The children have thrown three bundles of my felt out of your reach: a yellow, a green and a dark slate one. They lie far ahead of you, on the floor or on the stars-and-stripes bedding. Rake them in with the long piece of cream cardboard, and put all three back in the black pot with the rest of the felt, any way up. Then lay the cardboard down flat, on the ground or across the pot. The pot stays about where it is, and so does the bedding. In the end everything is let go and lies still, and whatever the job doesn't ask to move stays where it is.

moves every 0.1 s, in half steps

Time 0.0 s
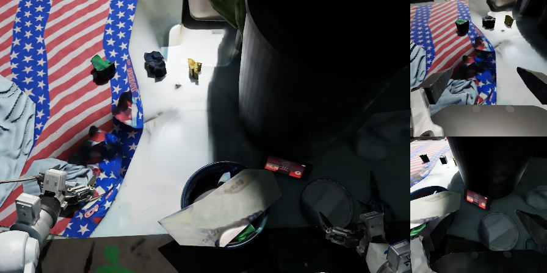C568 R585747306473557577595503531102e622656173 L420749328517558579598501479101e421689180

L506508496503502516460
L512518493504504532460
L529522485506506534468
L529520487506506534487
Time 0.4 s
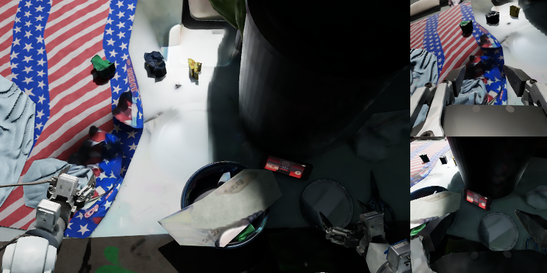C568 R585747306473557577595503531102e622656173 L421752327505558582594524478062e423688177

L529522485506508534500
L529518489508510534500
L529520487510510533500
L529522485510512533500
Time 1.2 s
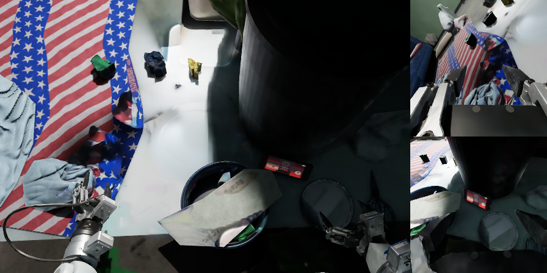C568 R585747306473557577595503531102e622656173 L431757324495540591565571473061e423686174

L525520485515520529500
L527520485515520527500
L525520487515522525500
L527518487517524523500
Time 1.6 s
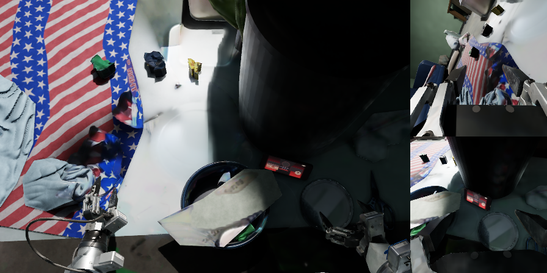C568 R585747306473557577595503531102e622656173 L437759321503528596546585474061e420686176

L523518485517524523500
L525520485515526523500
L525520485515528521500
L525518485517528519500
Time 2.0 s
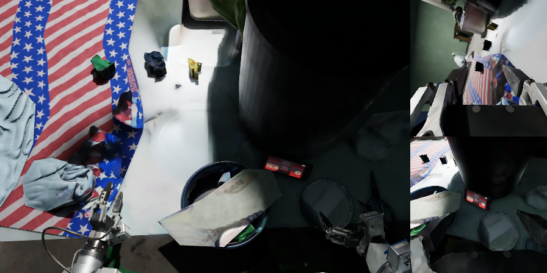C568 R585747306473557577595503531102e622656173 L443761318519516597527594479061e416686181

L525520483515528519500
L523522483513530519500
L523518483513532517500
L523518483513532515500
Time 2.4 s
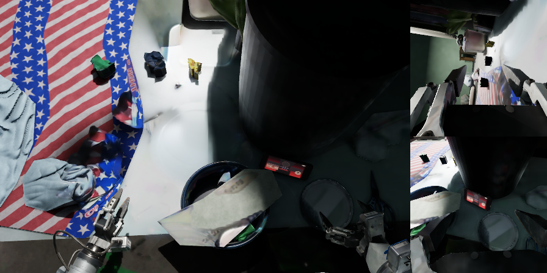C568 R585747306473557577595503531102e622656173 L450764314539509592511598486061e411687189

L523520483511532515500
L521520481511534515500
L521518481509534513500
L519522481507534510500
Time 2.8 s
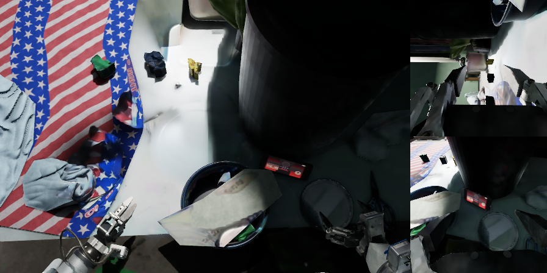C568 R585747306473557577595503531102e622656173 L456767309560506579499600493061e407688198

L521520479505536510500
L517520479503536512500
L517518477503536510500
L519520477502538508500
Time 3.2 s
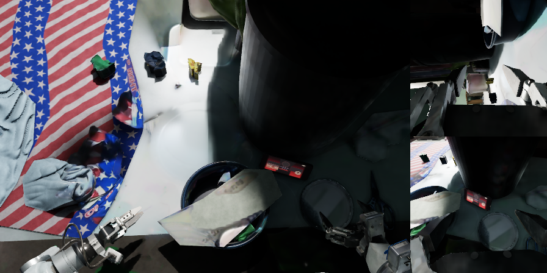C568 R585747306473557577595503531102e622656173 L461771303579509560491600498061e403688209

L517520477497538510500
L511518479495536510500
L505510488498520506500
L505510490496518504500
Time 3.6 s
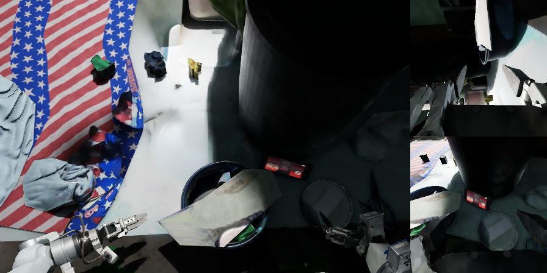C568 R585747306473557577595503531102e622656173 L464774299590514542485599498061e401688219

L509514478494524504500
L505510488496522506500
L502506496498512504500e490490530
L502504494498510502500e491490528
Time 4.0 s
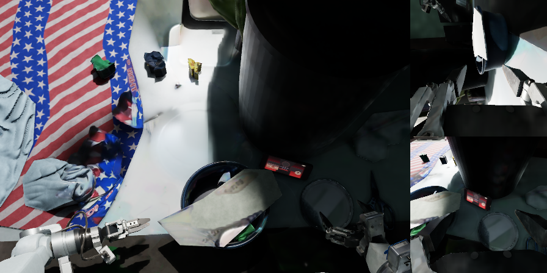C568 R585747306473557577595503531102e622656173 L465776296594517530483598497061e400687226

L503508486496514504500
L503508488496514504500
L502506492498514504500
L505508490498514504500
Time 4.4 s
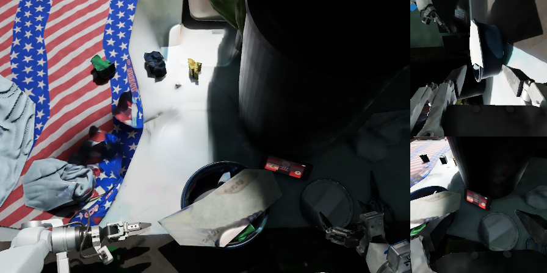C568 R585747306473557577595503531102e622656173 L466777294596520519480598497061e400686231

L506504496498508502500
Le495492518
Le495492514
L496502496
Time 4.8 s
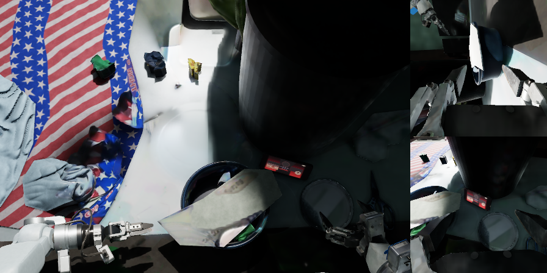C568 R585747306473557577595503531102e622656173 L467778293596521517480598496061e399686233

hold
hold
hold
hold
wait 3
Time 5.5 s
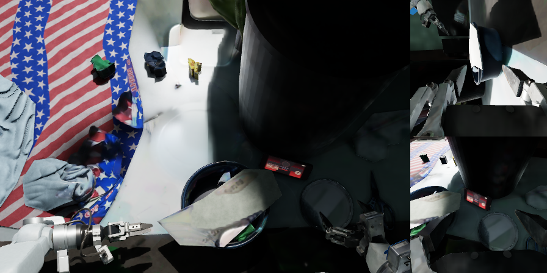C568 R585747306473557577595503531102e622656173 L467778293596521517479598496061e399686233

L530500496500500496479
L557500491500498492479
L559498487500498492486
L547500488500498494486
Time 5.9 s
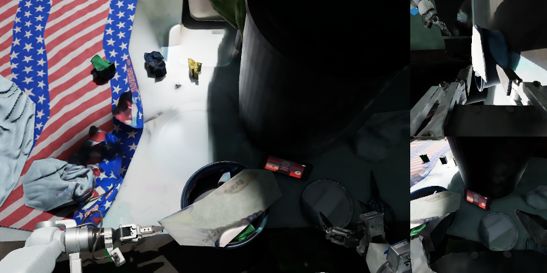C568 R585747306473557577595503531102e622656173 L475778292597518518483598497039e401688232

L538500496502498494489
L540500496500498494493e510506507
L532500496e504502508
L518502491
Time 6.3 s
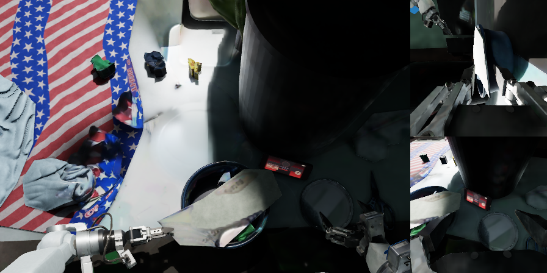C568 R585747306473557577595503531102e622656173 L482778291597515519486599496031e403689232

L512500499
L512502503
L516502503
L520500503
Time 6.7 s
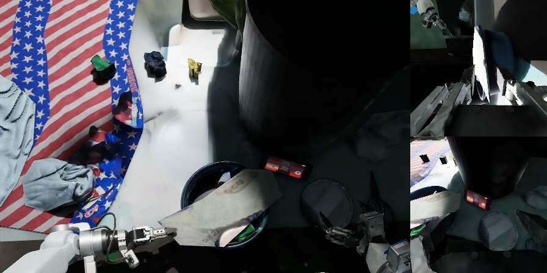C568 R585747306473557577595503531102e622656173 L484778291597515519485599496031e403689232

L518500505
L518500505
L512498503502500498469
L506498502502500498469e501498510
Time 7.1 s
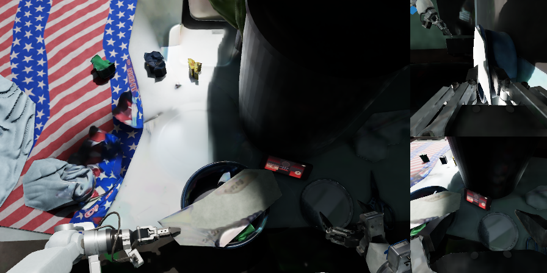C568 R585747306473557577595503531102e622656173 L486778292597514520486599497013e404690233

L502500500500500500480e499498510
L500508496500502502495
L498508496
L498510496
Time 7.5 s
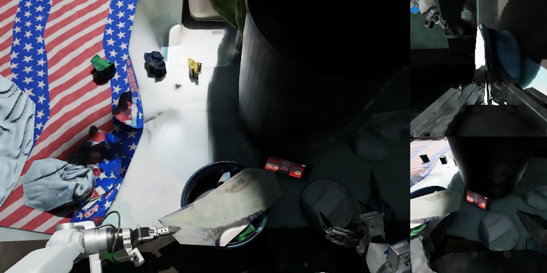C568 R585747306473557577595503531102e622656173 L487777293597513520487599498005e404690234

L498508496
L498508496
L498508496
L498506496
L498506496
L498506496
L498506496
L498506496
L498476496500500496496
L498446496501500488496
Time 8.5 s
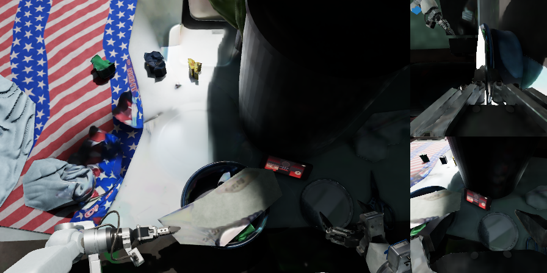C568 R585747306473557577595503531102e622656173 L487774293597511519489599498003e403688233

L492430498503500486497
L488426501503500488500
L492426506503500488500
L485432515506496494500
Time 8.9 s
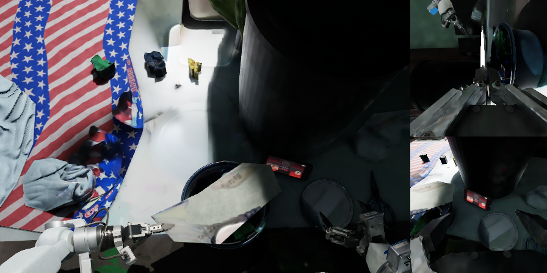C568 R585747306473557577595503531102e622656173 L483762293598506520494600499002e396683230

L473434525508490498499
L469440526508490500499e456452490
L466454534510486507499e462454490
L462468542513482513499
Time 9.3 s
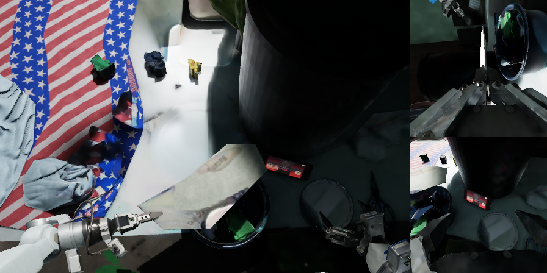C568 R585747306473557577595503531102e622656173 L475754300595509530488599505002e388674227

L468474536511484511499
L470476536510484509499
L465472548511480511499
L470474540509484511499
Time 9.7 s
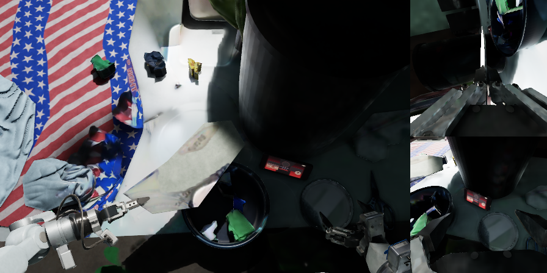C568 R585747306473557577595503531102e622656173 L467751309589516543477597510002e383668223

L476472543508482508499
L473472553507478510499
L478472543506482508499
L482470545506480506499
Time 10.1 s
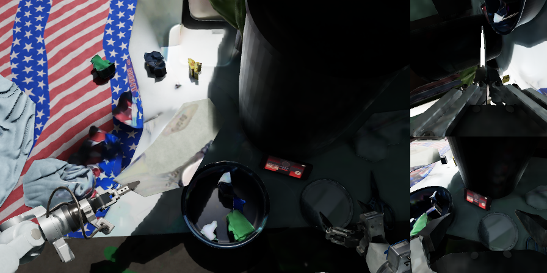C568 R585747306473557577595503531102e622656173 L461747319579522557467594510002e380662221

L481470555506476508499
L488470547504480506499
L489468550504480504499
L487470557502476506499
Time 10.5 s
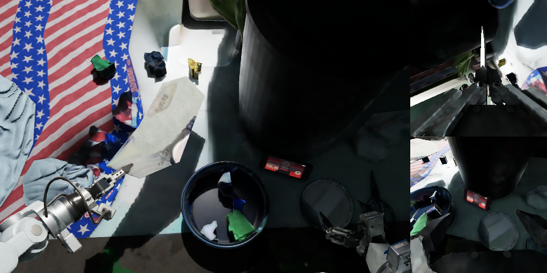C568 R585747306473557577595503531102e622656173 L456743330566526570459591505002e379660219

L491470554502480504499
L495466554502480502499
L491468564500474502499
L497464558500478500499
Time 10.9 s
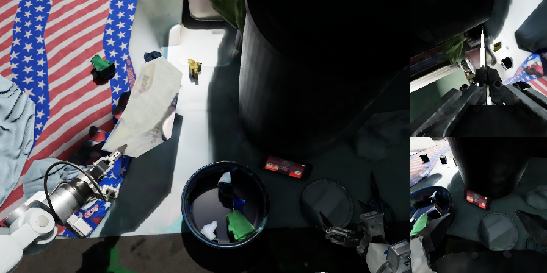C568 R585747306473557577595503531102e623656173 L452740342552530580455589496002e379660220

R470504496494490496500 L501464556498480500499
R440510493488480491500 L499464564496476500499
R432504494490478491500 L505460562498478498499e516530507
R430504494490478491500 L507462560496478496499e519534511
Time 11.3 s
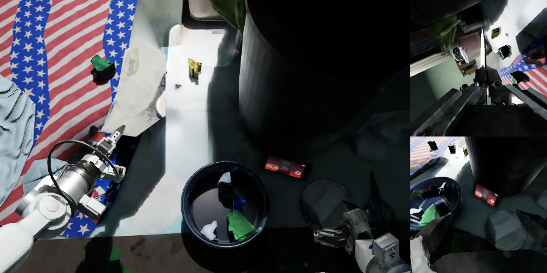C568 R575749304468564569590500543102e626656178 L450735354537535586455588484002e381664221

R426508492488478491500 L503464566494476496499
R430504494490478493500 L507462562496480494499
R430504494490478491500 L509460565494480492499
R426508492489476489500 L507466566490478493499
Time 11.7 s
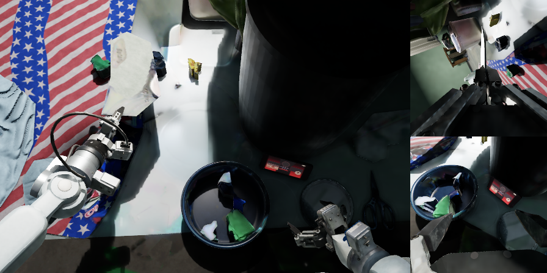C568 R562752302463573558583498556102e631659187 L449732366523541588461587470002e386671227

R430504494490478493500 L511460565494480494499
R430504496490478493500 L513460565493482490499
R428506494488476491500 L515466565489480489499
R430502496490478493500e514530575 L509462565490482491499
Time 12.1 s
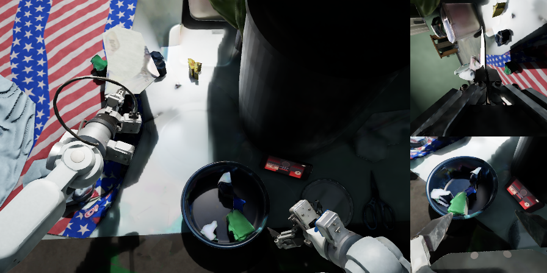C568 R549753300459580545573499569102e633665200 L451726378512548587470585457002e392678237

R430504496490478491500e510530581 L515464563491484487499
R428508492489476489500 L513468567487482487499
R430502494490478493500 L515468563489486487499
R468502500496486494500 L515464567489486487499
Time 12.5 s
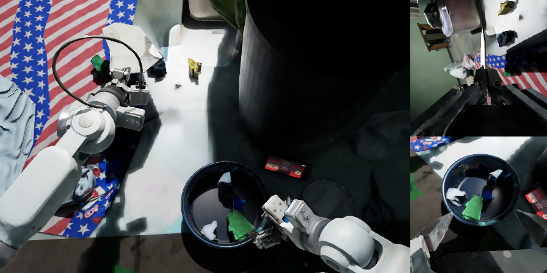C568 R536754299458584533563501578102e638666221 L453722390506557582483582445002e400681250

R492502502500494496500 L514468569483484485499
Re509484524 L517466561487488485499
R502502498e511480525 L515466561487490485499e548498569
L517474563481490483499e558490579
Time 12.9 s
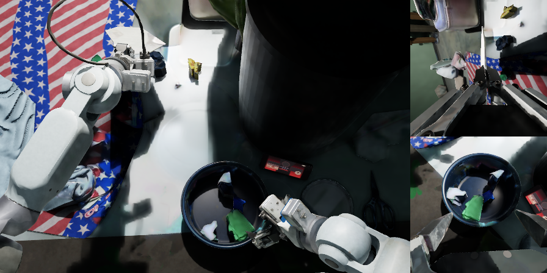C568 R535755299459585532561500579102e640663228 L456718400506567574496574433002e409680265

L519468559487492485499
L513468557487492485499
Re511480527 L517476553483492485499
Re510476531 L517472555487494485499
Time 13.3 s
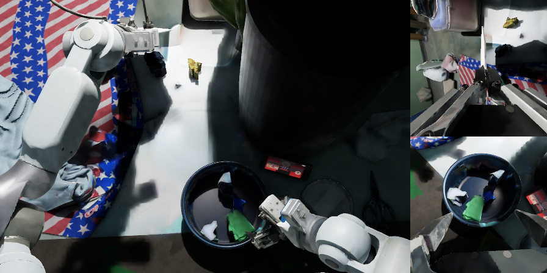C568 R535755299458585532561500579102e641662230 L460714411510575566507565424002e419676278

L510480535492496492499
L505488526492496494499
L513488527492498492499
Re509482524 L513482529494498492499
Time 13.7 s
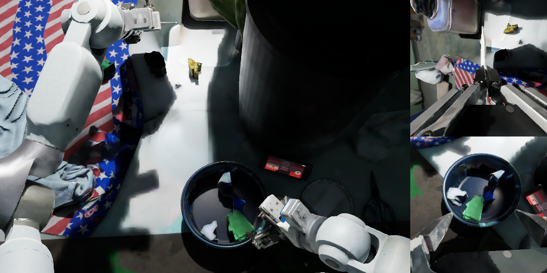C568 R535755299458585532561500579102e641661231 L461712416512579561512560420002e424671286

Re509478526 L507486522494498492499
L509488518496498494499
L507488518496498496499
L511488519496500494499
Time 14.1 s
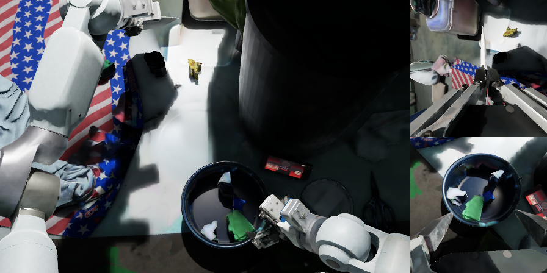C568 R535755299458585532561500579102e642659234 L462710419515581557515556418002e427667290

L509488518498498494499
Re507482522 L507490514498498496499
Re505484522 L507492510
L506492508
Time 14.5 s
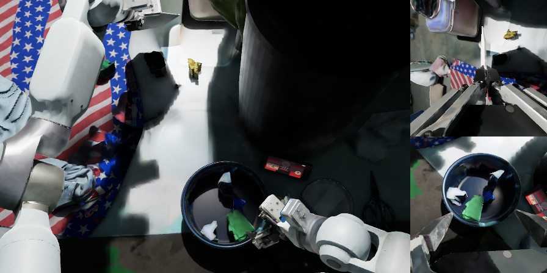C568 R535755299459585532561500579102e642658236 L463710421516581556516554417002e429665292

L506494504
L506494504
L506494504
L506494504
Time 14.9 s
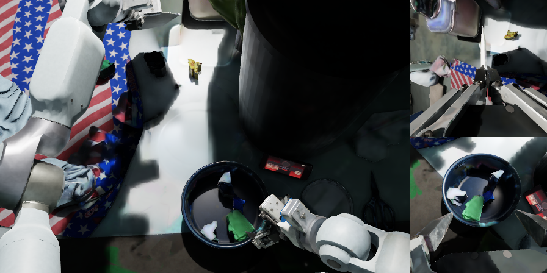C568 R535755299458585532561500579102e642658237 L463709421516581556517554417002e429665292

L504496502
hold
hold
hold
L495528510496498500499
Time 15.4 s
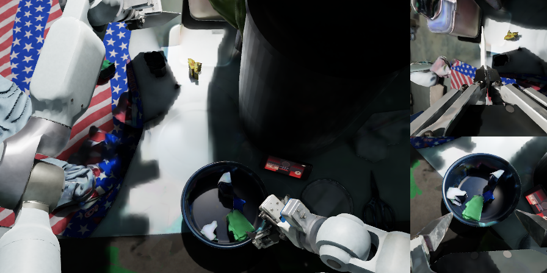C568 R535755299459585532561500579102e642657237 L463709422516581556517554418002e430665293

L493556518492498498499
L489576519490496497499
L487552511492496500499
L492552506
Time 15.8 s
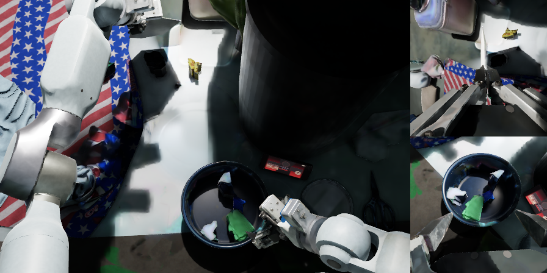C568 R535755299459585532561500579102e642657237 L463720425517583553518550416002e435663296

L493562510
L494554500
L499534472
L508518454
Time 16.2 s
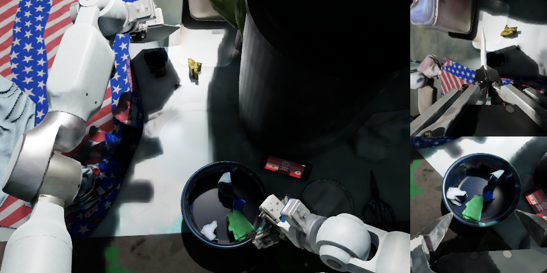C568 R535755299459585532561500579102e642657237 L463728423516583553519550415002e435665294

L513514437e448542453
L516506431498502500499e444536453
L518496429496506502499
L524492427494508498499
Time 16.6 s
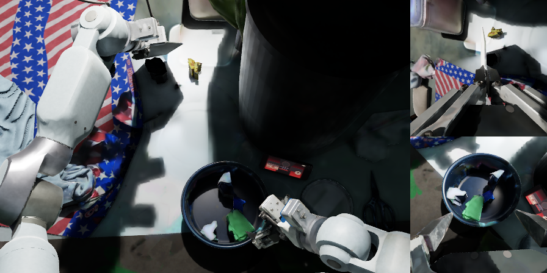C568 R535755299459585532561500579102e642657237 L465729410517585550518547414002e426672286

L515494443496506498499
L511496442494506500499
L514494433492506500499
L511494442494504500499
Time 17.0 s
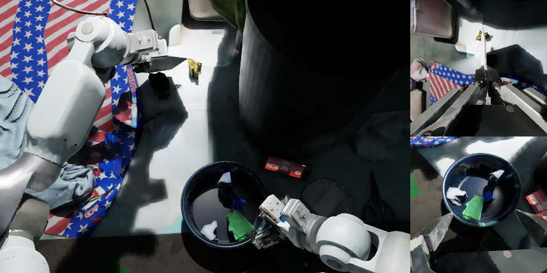C568 R535755299459585532561500579102e642657237 L468727398520587546515544411002e420675280

L513496441494506500499
L516496431494506498499
L511496442494506500499
L507498440494506500499
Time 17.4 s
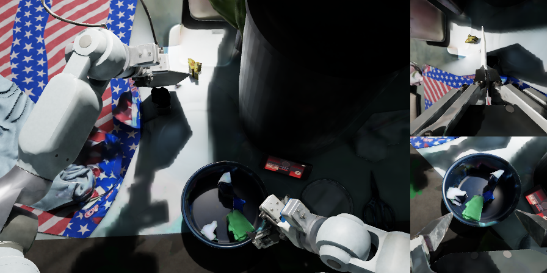C568 R535755299459585532561500579102e642657237 L470726386522588541512540409002e414677274

L506496432496506498499
L503500440496506498499
L499498440498506498499
L492498431498506496499
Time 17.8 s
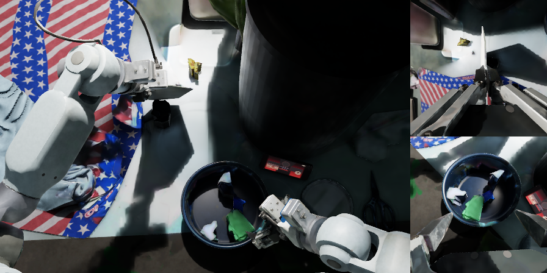C568 R535755299459585532561500579102e642657237 L471725373526589539509538408002e408678267

L491502439498504496499
L489502439498504496499
L488500431500506496499e451488445
L485502441500506498499e452484451
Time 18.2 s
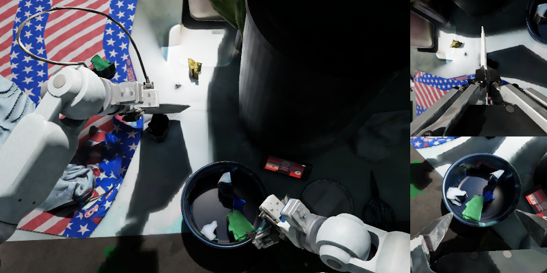C568 R535755299459585532561500579102e642657237 L468725361530588537507537407002e400678256

L487502439500506498499
L488502431500506496499
L485504441500506496499
L487502441500506496499
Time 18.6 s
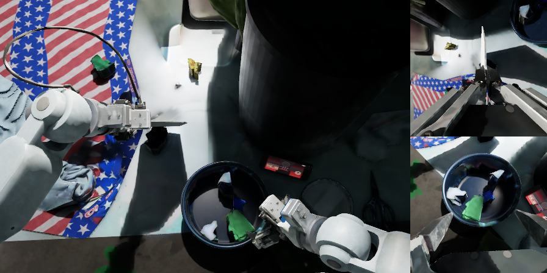C568 R535755299459585532561500579102e642657237 L466725349534587536504537407002e393675246

L485502433500506496499
L487502441
L487502439498504496499
L486500431498506494499
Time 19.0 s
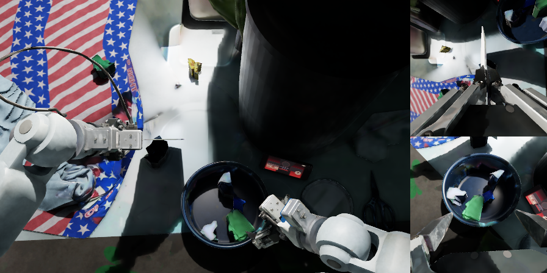C568 R535755299459585532561500579102e642657237 L464725336539585535502537407002e387672234

L483504441500506498499
L489504441
L493502434500504498499
L495496444
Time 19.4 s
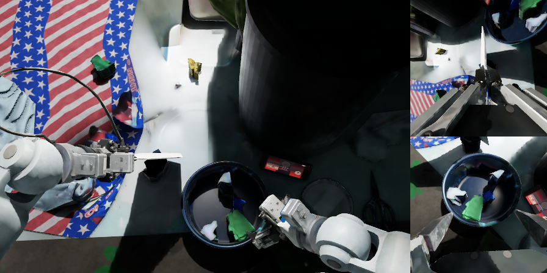C568 R535755299459585532561500579102e642657237 L462725325541585534499538407002e382665224

L496492462
L498464498
L499440524504500500499
L499406526516498501499
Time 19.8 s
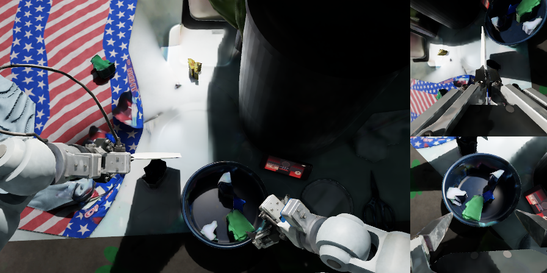C568 R535755299459585532561500579102e642657237 L462716324541584536500539408002e380662222

L500388506522498501499
L502430496514502501499
L500480496
L498502496
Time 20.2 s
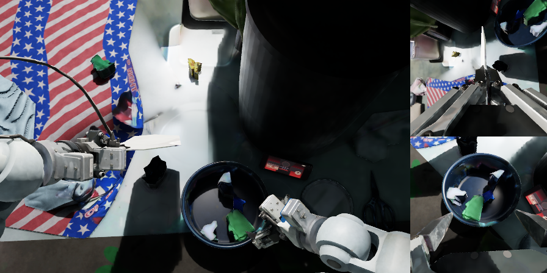C568 R535755299459585532561500579102e642658237 L462704325541581542499547412002e378657221

hold
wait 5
R473508513 L489500527500492500499
R449516527502500502500 L475498555500486502499
R434518533 L470494569502484502499
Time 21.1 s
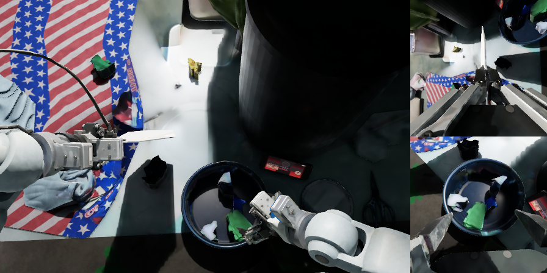C568 R528756302458584533561500579102e638664240 L459704331538581544504546411002e379659224

R465514520 L484494545502490500499
R461512520e478522541 L484498543502490500499
R451518527502500500500e467530552 L475498557500488502499
R434518533 L470496567500484502499
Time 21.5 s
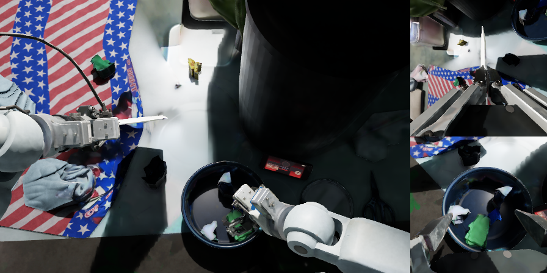C568 R519759307457584534561500579102e632672247 L454704341533582548511547412002e381663231

R463514520 L482494545502490500499
R463514520 L484496543502490500499
R451520527500500502500e463520552 L477498557500486500499
R434518531e455520564 L472496569500484500499
